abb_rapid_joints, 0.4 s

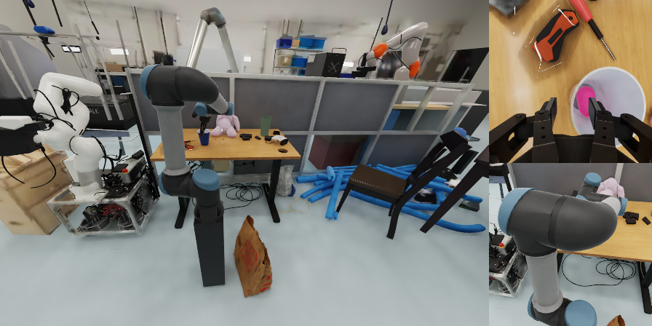R joints -193 -84 107 -123 -74 -97, 577 71 818, 23 23 -95, 97 -12 21, 39. Camera -626 -76 1245, 86 -13 -49, -12 -99 4
MoveAbsJ [-193.5,-84.4,107.1,-123.2,-73.9,-96.5], vmax, fine, tool0;
g_MoveTo 39.2;

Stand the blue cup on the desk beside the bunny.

MoveAbsJ [-193.7,-84.4,107.4,-123.5,-73.7,-96.7], vmax, fine, tool0;
g_MoveTo 35.2;
